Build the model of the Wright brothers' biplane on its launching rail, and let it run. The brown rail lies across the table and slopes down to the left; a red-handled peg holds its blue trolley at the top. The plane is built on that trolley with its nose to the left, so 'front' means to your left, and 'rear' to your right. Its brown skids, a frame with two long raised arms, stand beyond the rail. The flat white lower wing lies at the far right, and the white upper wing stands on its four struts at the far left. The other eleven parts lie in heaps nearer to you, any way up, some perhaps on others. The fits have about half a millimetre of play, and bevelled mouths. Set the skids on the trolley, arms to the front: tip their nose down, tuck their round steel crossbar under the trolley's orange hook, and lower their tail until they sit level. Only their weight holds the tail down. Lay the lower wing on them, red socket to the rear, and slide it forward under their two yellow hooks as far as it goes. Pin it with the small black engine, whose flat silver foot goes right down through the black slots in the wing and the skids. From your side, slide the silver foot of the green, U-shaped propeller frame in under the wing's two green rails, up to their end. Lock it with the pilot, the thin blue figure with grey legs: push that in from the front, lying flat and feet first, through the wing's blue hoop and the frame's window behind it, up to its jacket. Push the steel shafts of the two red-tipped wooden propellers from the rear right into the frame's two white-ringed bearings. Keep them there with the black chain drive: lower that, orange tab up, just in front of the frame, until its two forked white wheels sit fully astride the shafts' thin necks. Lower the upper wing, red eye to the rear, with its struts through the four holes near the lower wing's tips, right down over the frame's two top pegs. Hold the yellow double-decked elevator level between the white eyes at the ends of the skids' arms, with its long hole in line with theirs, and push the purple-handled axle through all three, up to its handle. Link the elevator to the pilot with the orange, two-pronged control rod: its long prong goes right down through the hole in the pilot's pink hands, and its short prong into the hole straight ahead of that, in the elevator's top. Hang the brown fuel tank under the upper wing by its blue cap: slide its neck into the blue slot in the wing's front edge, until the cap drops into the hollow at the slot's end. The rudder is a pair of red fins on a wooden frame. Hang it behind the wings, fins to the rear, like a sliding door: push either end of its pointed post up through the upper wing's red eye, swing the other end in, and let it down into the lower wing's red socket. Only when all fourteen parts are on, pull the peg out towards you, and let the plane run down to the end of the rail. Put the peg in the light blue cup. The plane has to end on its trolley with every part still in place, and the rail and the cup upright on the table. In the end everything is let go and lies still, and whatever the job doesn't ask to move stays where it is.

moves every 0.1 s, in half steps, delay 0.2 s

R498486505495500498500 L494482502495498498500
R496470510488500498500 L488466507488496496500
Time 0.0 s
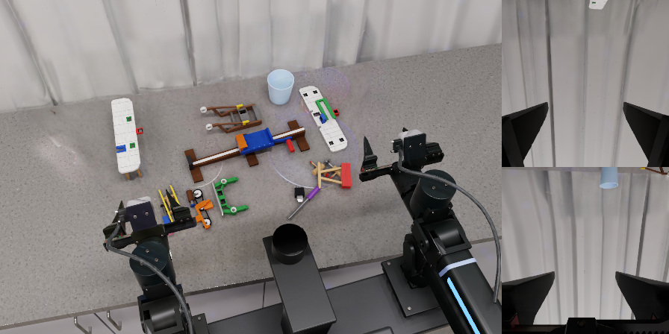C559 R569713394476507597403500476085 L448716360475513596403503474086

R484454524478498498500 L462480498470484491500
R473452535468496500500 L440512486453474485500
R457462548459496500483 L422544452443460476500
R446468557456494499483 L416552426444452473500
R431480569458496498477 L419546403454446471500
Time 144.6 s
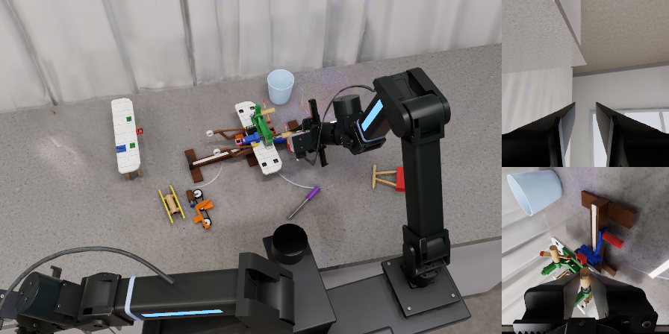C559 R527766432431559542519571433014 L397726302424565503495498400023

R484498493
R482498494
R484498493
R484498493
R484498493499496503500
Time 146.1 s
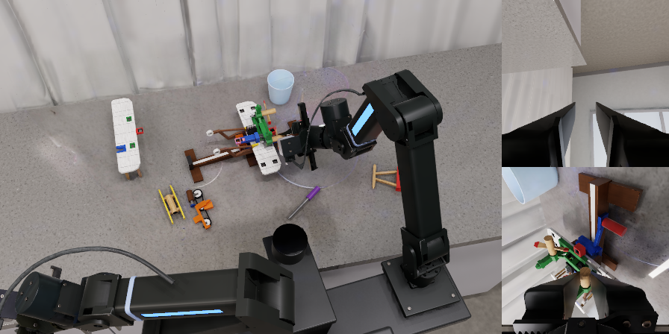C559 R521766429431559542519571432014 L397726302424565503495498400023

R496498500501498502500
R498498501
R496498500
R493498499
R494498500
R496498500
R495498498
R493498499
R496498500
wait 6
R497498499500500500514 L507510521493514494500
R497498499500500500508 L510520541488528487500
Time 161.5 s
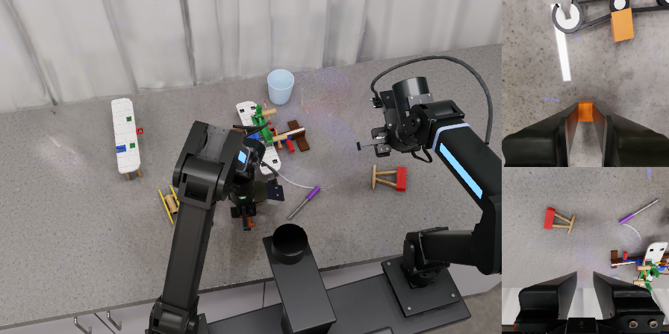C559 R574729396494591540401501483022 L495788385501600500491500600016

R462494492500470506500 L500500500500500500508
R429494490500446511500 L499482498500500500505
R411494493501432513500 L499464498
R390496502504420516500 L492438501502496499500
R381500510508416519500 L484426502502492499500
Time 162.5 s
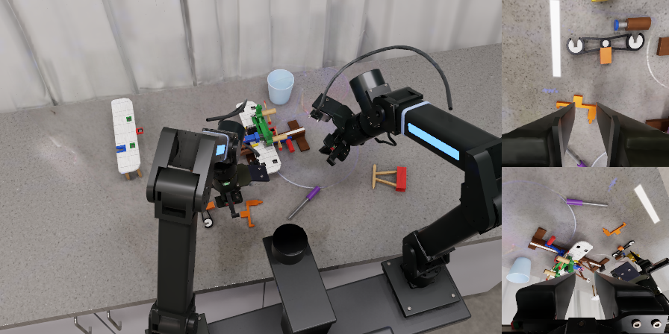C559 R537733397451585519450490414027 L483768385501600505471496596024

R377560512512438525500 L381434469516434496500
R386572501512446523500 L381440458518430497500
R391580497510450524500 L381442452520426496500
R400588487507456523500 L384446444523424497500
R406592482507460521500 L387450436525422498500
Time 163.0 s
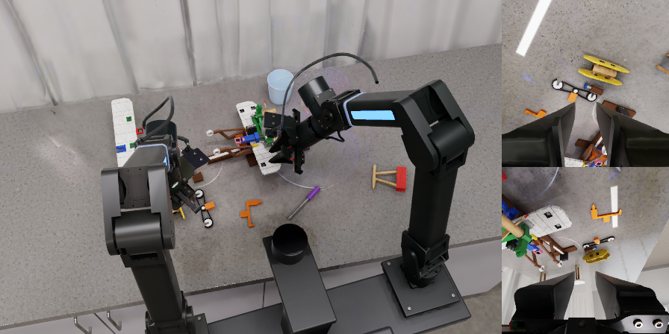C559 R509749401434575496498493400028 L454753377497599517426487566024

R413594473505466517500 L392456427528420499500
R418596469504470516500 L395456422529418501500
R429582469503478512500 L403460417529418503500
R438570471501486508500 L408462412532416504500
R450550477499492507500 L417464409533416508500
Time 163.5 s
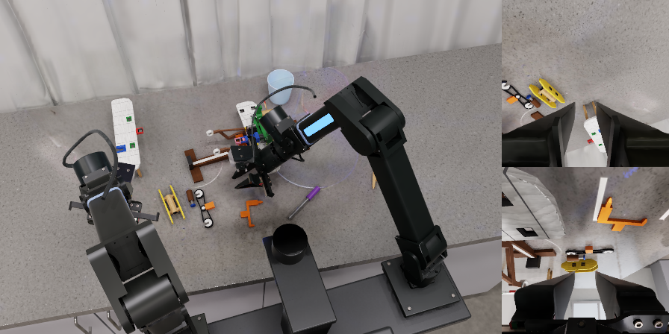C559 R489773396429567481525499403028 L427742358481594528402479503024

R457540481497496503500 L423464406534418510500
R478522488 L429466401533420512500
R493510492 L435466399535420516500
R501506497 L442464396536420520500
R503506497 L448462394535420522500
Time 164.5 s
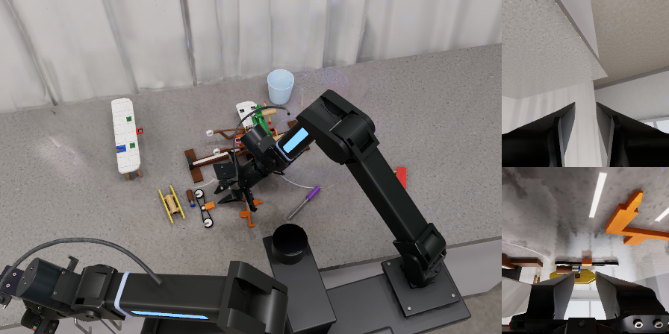C559 R479783392427565478530501405028 L399730308431572509479492402024

L490482487504490509500
L495488498503498507500
L495488498500498506500
L494488500500498506500
L493486499500498506500
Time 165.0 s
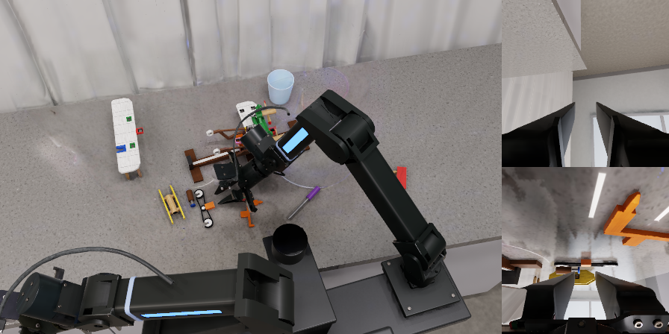C559 R479783392428565478530501405028 L398728302426567503494498400024

L495488498
L497492499
L497494499
L497496499
hold
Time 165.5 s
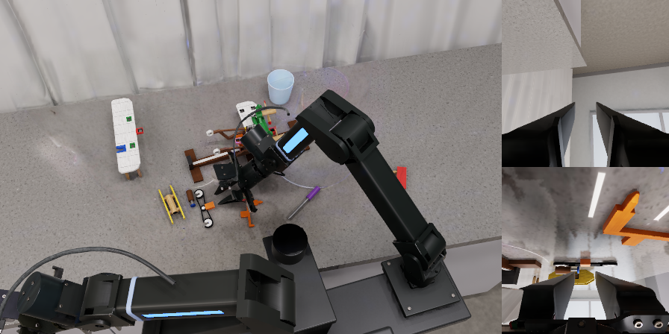C559 R479783392428565477530500405028 L397727302424565503495498400024

hold
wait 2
R495504498503500492500
R487508495505500485500
R481514497507502486500
R480520498506502489500
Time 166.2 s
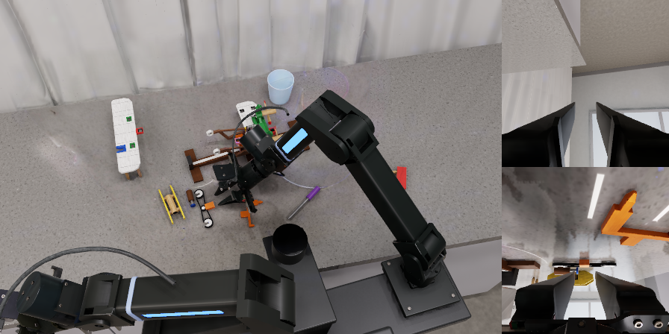C559 R478783391429567477530500405028 L397726302424565502495498400024

R483526501503502492500
R483524501
R490514502
R494506507
R496500510
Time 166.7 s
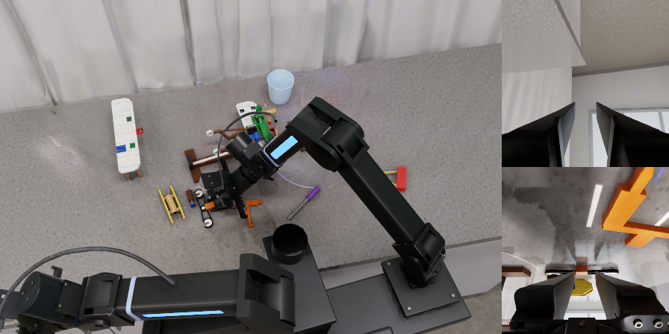C559 R474788389434571478531499405028 L397726302424565502495498400024

R499500509
R499500509504502500472
R499502509504502500472
R500500506503502501485
R502500504502502499485
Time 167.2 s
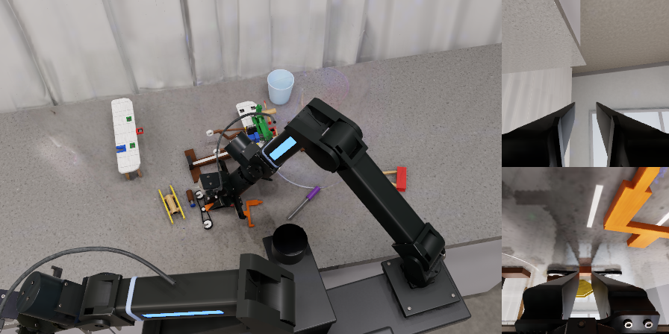C559 R473788389434572478531500405016 L397726302424565502495498400024

R501500502502500499485
R501488502
R501474502
R500454500
R497444499
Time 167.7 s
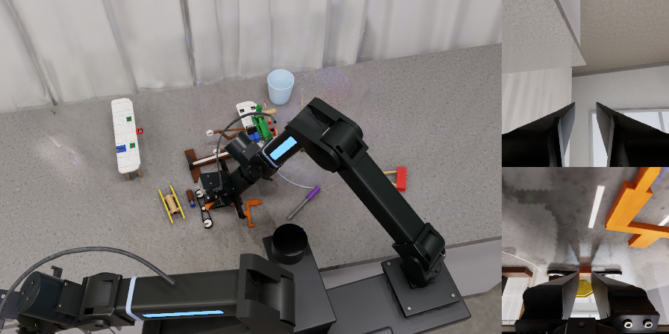C559 R474787390434572480530501405016 L397726302424565502495498400024

R499462498
R501486497
R502498495
R501498497
R499496498
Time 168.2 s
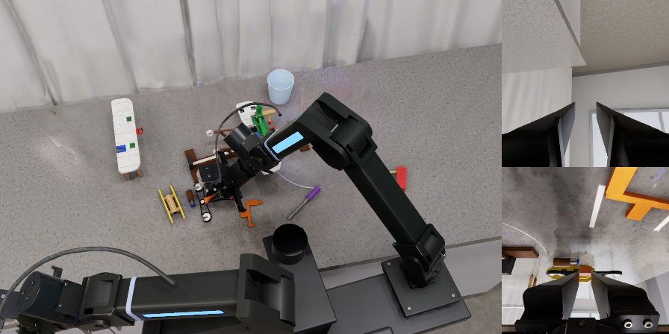C559 R474780390434572480530501405016 L397726302424565502495498400024

R499496498
R498496496
R498496496
R497496499
R497498499
R497498499
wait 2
R506474508488512496490
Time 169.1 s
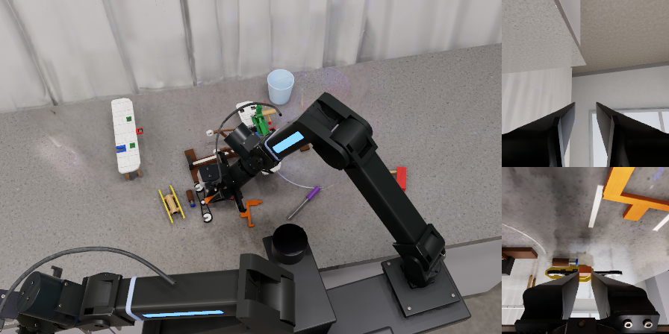C559 R474780390434572480530501405016 L397726302424565502495498400024

R515450515477526492490
R528418525464544487490
R538404530453556480490
R548406528443564476490
R552410526438568476490
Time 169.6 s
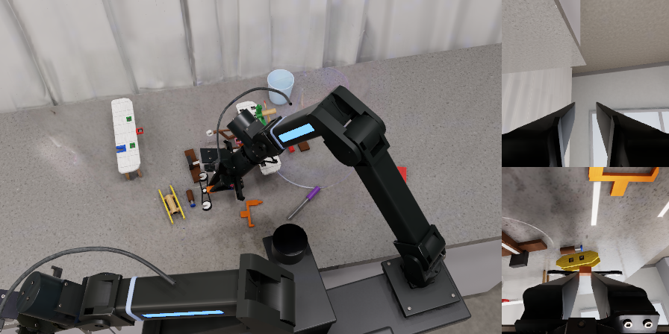C559 R476768394434572481512486402016 L397726302424565502495498400024

R550418523438570476490
R550422521439570478490
R548430521439572478490
R547436524439572478490
R543444526439572478490
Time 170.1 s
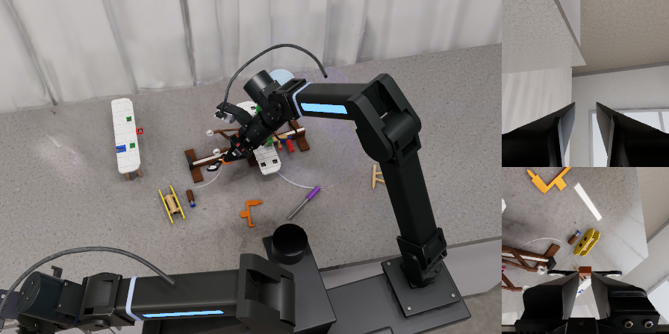C559 R487746400436575482459447426016 L397726302424565502495498400024

R541450526440572479490
R538460530441572479490
R536466535441572479490
R533476538442574480490
R532488541440574479490
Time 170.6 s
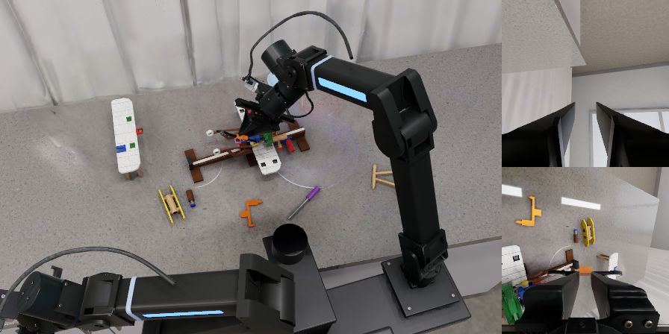C559 R496731409438576483423436496016 L397726302424565502495498400024

R529502549440574479490
R528510551441574479490
R525526557442574480490
R523538562442574480490
R524564568442574480490
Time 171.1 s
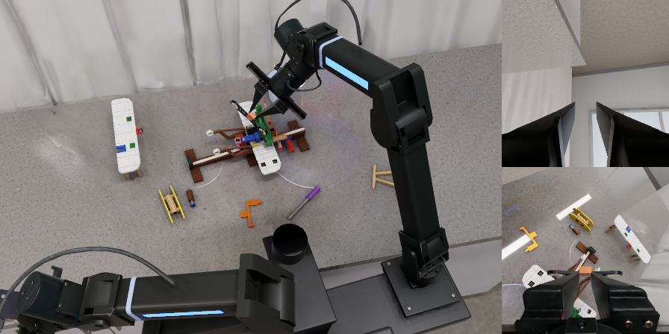C559 R501729419438577484431456557016 L397726302424565502495498400024

R523582571442574480490
R519596553457554485490
R516600534472536490490
R508584519487518495490
R506570508494508496490
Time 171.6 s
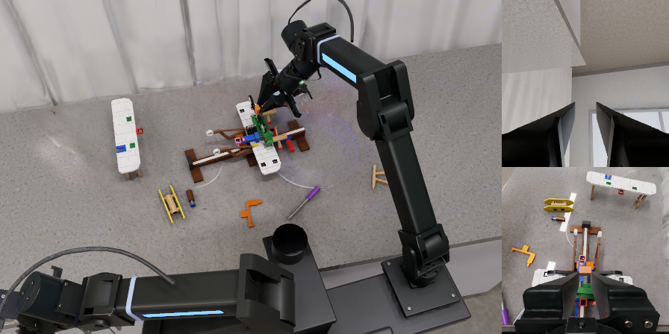C559 R505748435439577484468494595016 L397726302424565502495498400024

R505540502
R507520501
R507510501
R507510501
R506510500
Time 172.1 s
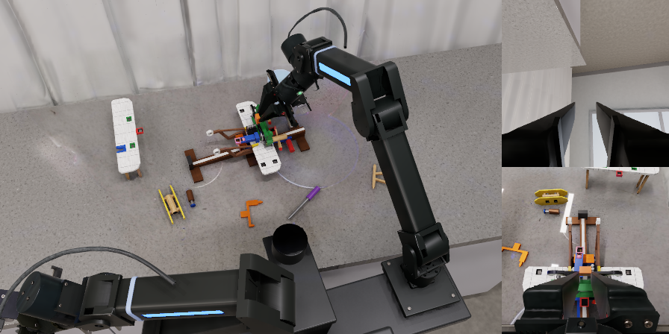C559 R505755436438577484471496596016 L397726302424565502495498400024

R506510500
R506510500
R504508500
R504506500
hold
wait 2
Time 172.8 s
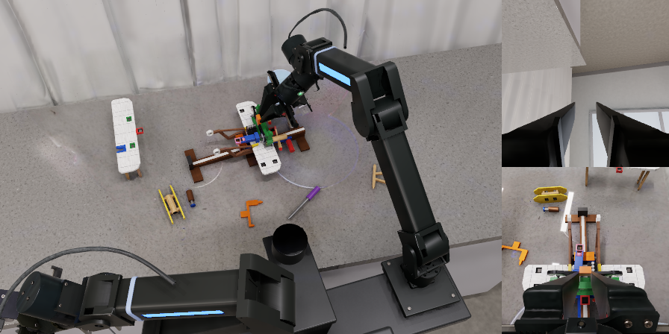C559 R506757436439578484472497596016 L397726302424565502495498400024

hold
R502504499498500501506
R504508498497498503500
R504512500
R504510500
R503508503
R502506504
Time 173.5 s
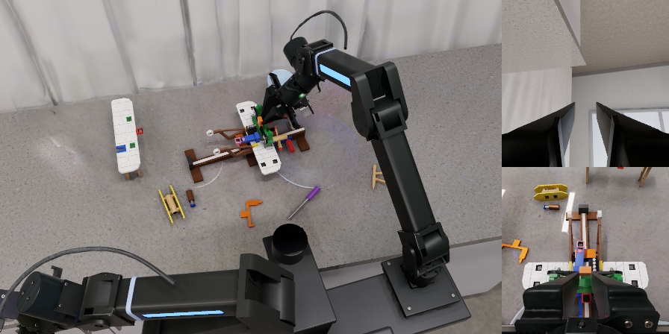C559 R507759436439577483472499596016 L397726302424565502495498400024

R501510502
R501512502
R501514502
R500510500
R502510499501500497500
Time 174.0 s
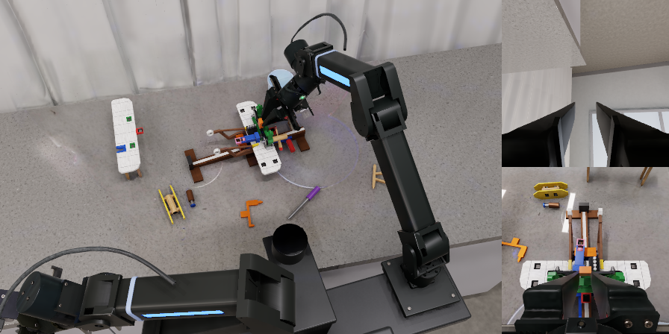C559 R507761436438577483471498596016 L397726302424565502495498400024

R503512497
R505514496500500496500
R506514498500500494500
R506512498500500494500
R504508498500498496500
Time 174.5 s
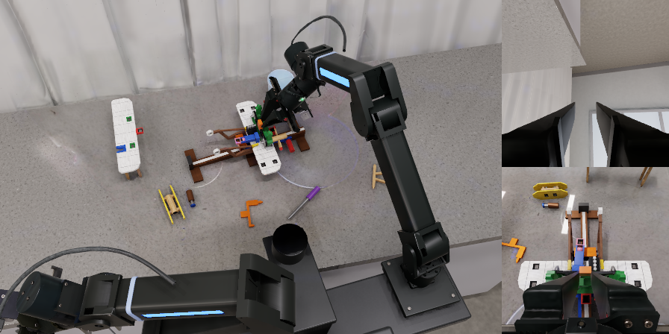C559 R507762436437576483471498596016 L397726302424565502495498400024

R500502500
R500502500501498497500
hold
hold
hold
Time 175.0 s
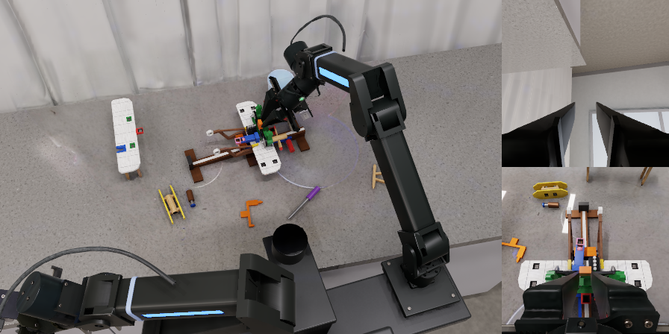C559 R507762436438577483471499596016 L397726302424565502495498400024

hold
R500502500502500499514 L500504526499512498500
R500502500502500499508 L500510552500524494500
R510486503 L497510588499538492510
R519468505 L497510609499548492510
R536446509503500501500 L499508628497554493519
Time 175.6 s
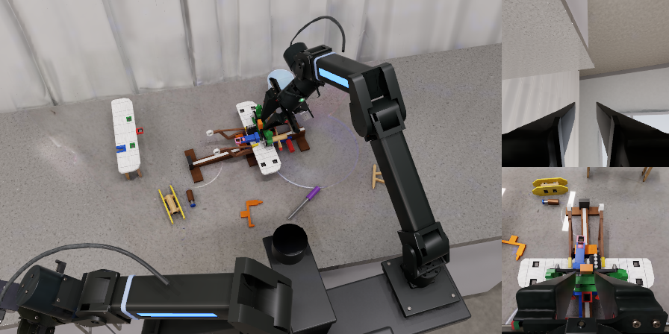C559 R508763436439578483471499596025 L397728308427567509486498401025

R547432513505498502500 L502506636497556493514
R565412501525482498500 L508506640498554494518
R583400487543468493500 L511508638498552496511
R594400470559454485500 L517512636498548496515
R595410459565448480500 L519512637498546496510
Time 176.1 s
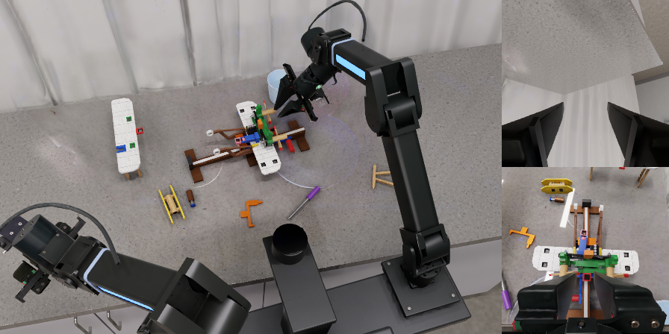C559 R519749437441580487465490593024 L398730339442573536445498416052

R597430447565444473500 L525516635499544498509
R596438445566440471500 L531522632499542498505
R597454436564440465500 L536528630499538498500
R597462432560438462500 L540532629499536498500
R598474427556438458500 L543538625499534498500
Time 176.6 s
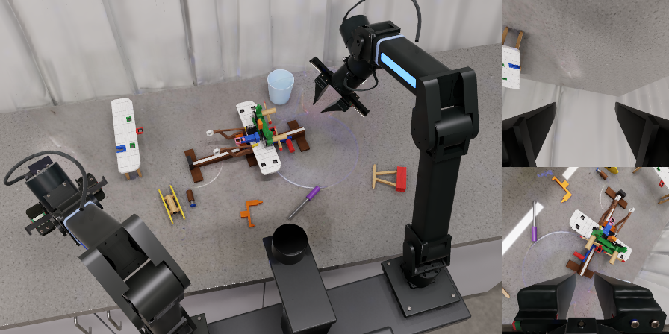C559 R544730421461592509424462553024 L404735374462575554418499443068

R599484425553438455500 L546544622499534498500
R590498429546442453500 L550552616499530498500
R583506434541446453500 L553558612499528498500
R567510447533456460500 L550566605499526498500
R554508458527464465500 L545570600500524500500
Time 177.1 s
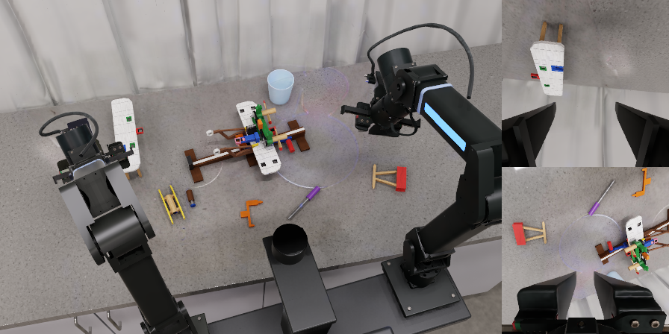C559 R567728401485594531401484500024 L414746403477576561406499466068

R528502484518478480500 L534570583500516500500
R509496501510490494500 L524566570499512498500
R499492509507498501500 L508556551499506498500
R497492508 L500550537
R497494508 L501532517
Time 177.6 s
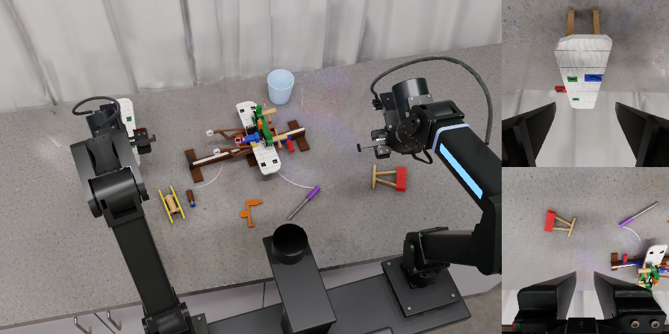C559 R574730395494592539401501483024 L421760422485576563403499477068

R497492508 L503516503
R497494503 L506508500
L506510500
L506510500
L504508498
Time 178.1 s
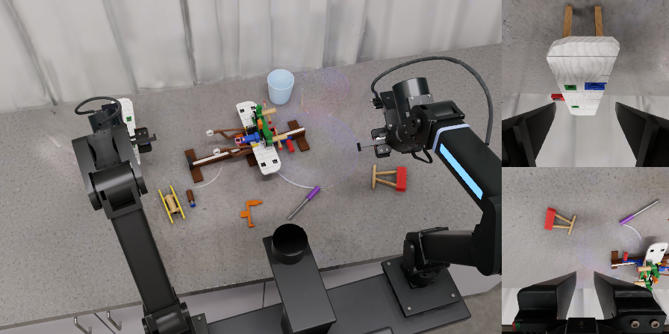C559 R574729396494591540401501483024 L420764425485576563403499478068

L504508498
L504506498
L502504499
hold
hold
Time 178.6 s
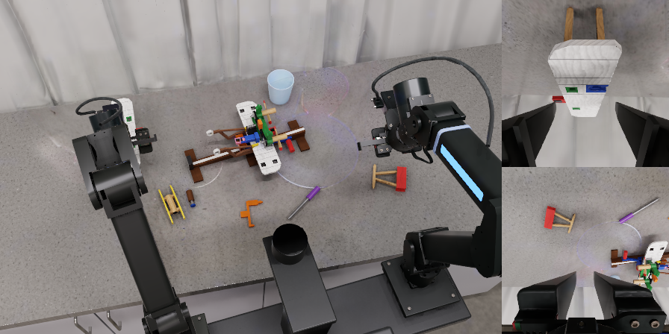C559 R574729396494591541401501483024 L420765425485576563402500478068

hold
L500510506
L497518514
L497524519
L495522519
L497518519
L496516517
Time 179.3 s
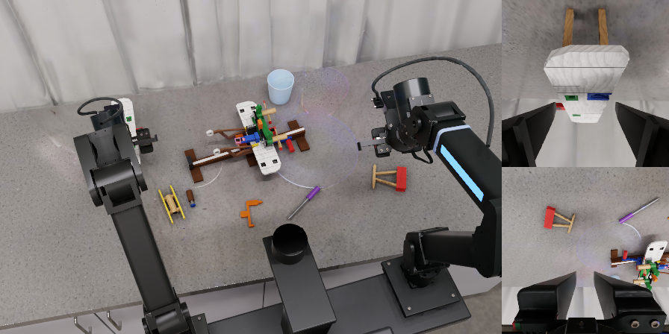C559 R574729396494591541401500483024 L420769428486577562402500479068

L496508510
L497502503
L497498503
L497496503
L498498501501498502460
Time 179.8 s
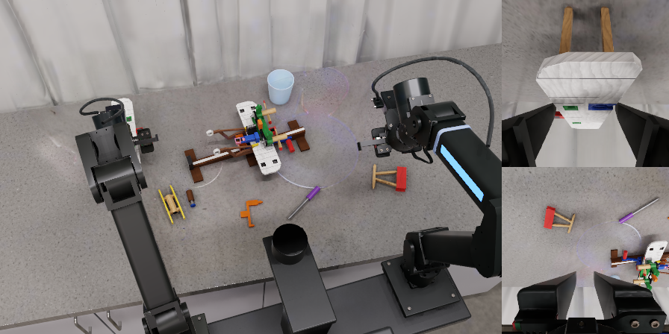C559 R574729396494591541401500483024 L420772430486577563402500479068

L498500501501498502460
L498498501501498502460
L497500499500500500460
L498500501500500500460
L500486500
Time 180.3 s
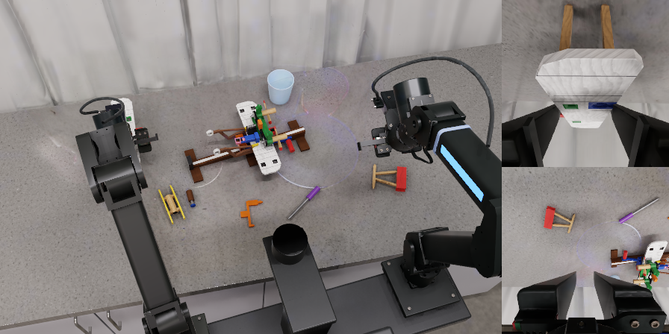C559 R574729396494591541401500483024 L420771430486577563402500478057

L500472500
L500454500
L499440503
L499456503
L499478503
L500492500
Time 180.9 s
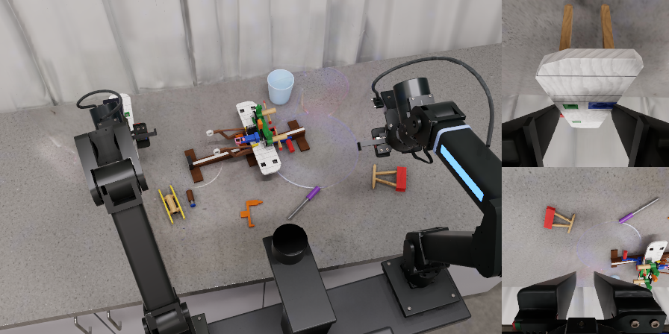C559 R574729396494591541401500483024 L419764430486577563402500478057

L498492501
L499492503
L499492503
L499492503
L499492503
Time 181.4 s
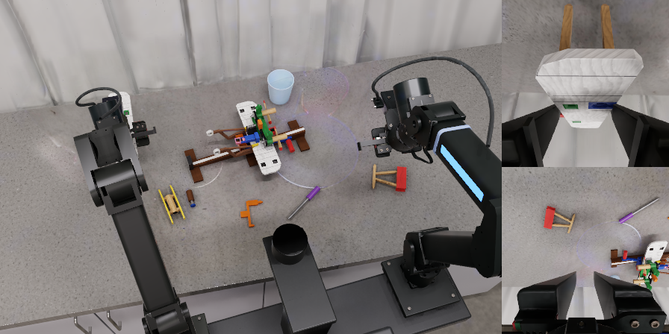C559 R574729396494591541401500483024 L420764430486577562402500478057

L499494503
hold
hold
hold
L525496498497500499490
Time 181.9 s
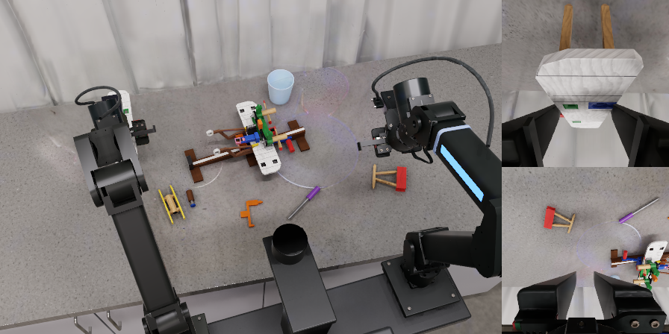C559 R574729396494591541401500483024 L420763430486577562402500478057

L552492496495498498490
L590488493490498496490
L612490489487496495490
L623486484485494495490
L627484483486492497490
L628480484489492500490
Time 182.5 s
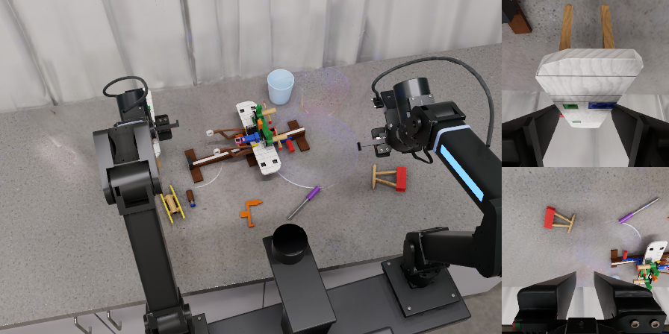C559 R574729396494591541401500483024 L441758430488581558402501478057

L627476487492490501490
L624470492497490503490
L622466497502490504490
L621468500504490505490
L621468500506490504490
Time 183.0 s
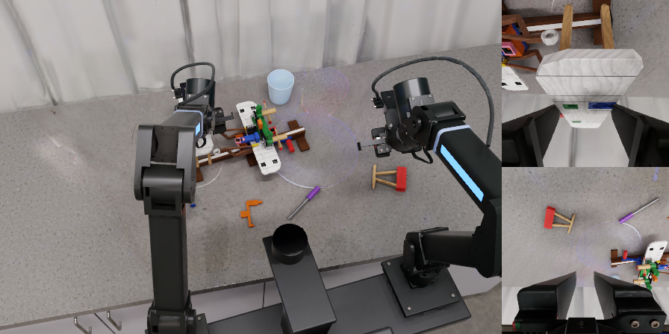C559 R574729396494591541401500483024 L470752429486583554403499476057

L617480502508490503490
L615492500510490503490
L591516501510492503490
L571534503510492503490
L530550505505492502490
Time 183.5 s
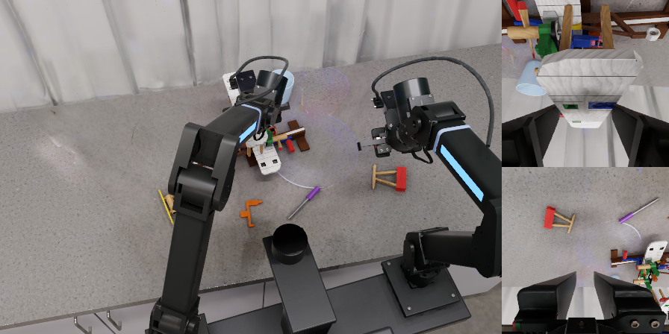C559 R574729396494591541401500483024 L502745430484578560404501474057

L502552506503494503490
L489534505502494504490
L489520500502496504490
L491510499
L491508499
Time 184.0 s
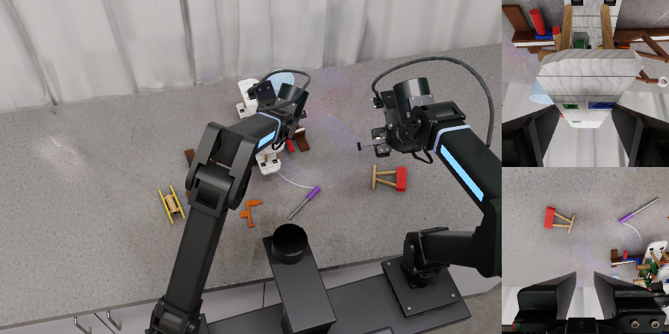C559 R574729396494591541401500483024 L509753431483577562404502472057

L491506499
L490506497
L493506499
L496506500
L497504499
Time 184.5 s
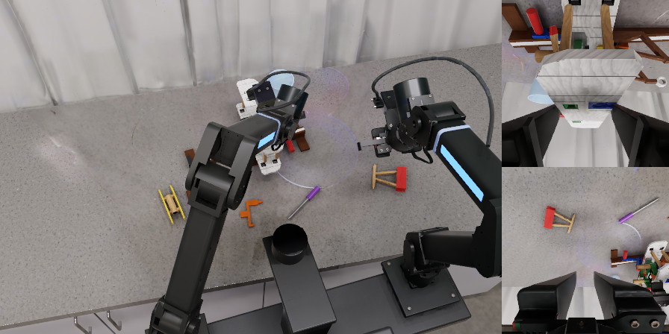C559 R574729396494591541401500483024 L509753431482576562404501471057

hold
hold
hold
L500506500498500501505
L499510498
L499514498
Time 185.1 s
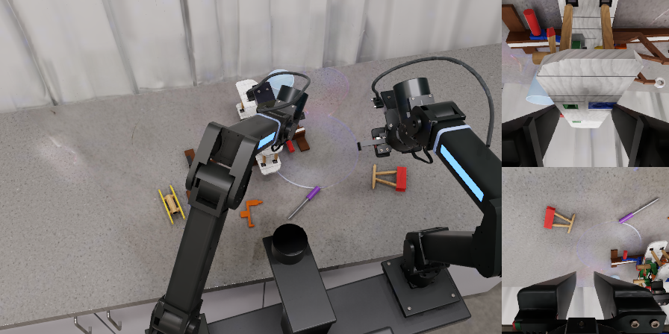C559 R574729396494591541401500483024 L508754431481576562404501471057

L499512498
L499516498498500501500
L500512500
L500512500
L501516497
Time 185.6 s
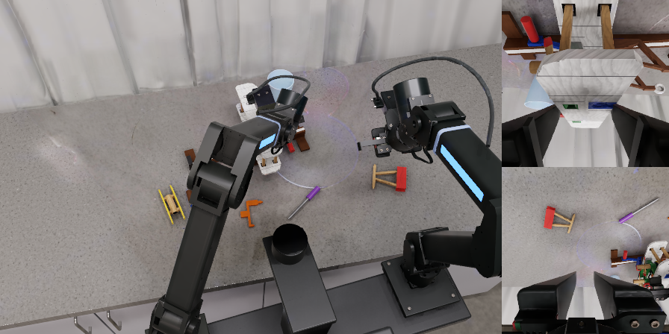C559 R574729396494591541401500483024 L508757430481576562404500471057

L501514497
L500514496496500500500
L499516492494500500500
L497520488492502501500
L498524486492502501500
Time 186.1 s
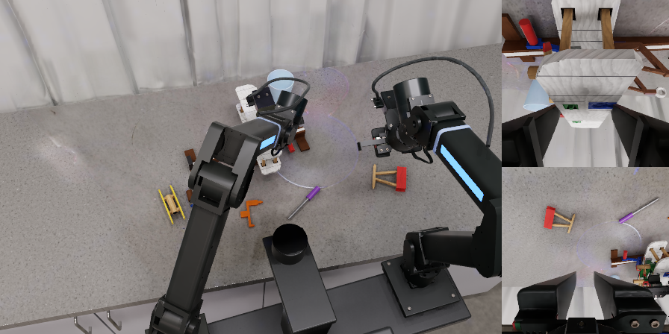C559 R574729396494591541401500483024 L508758430481576562405500470057

L499524487492502501500
L497522488492502501500
L498518490494502500500
L500512494
L500508496497500499500
L500504500
L500506500
L499506498
L499506498
L499506498
L499506498
L499506498
L501506497
L501506497
L501504497
L501504497
L501504497
L501504497
L499504498
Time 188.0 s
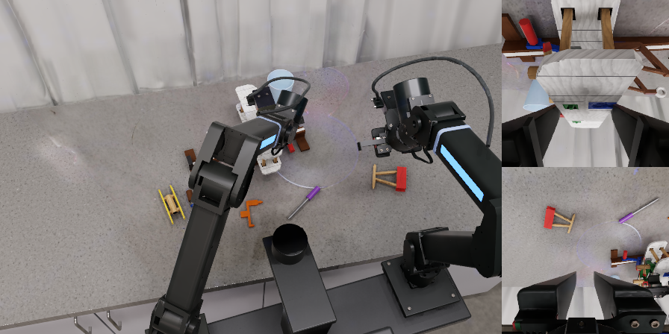C559 R574729396494591541401500483024 L508758431481577561405500470057

hold
L499504498
L499504498500500500514
L499502498500500500508
hold
L504488505
L502490504
L502490504
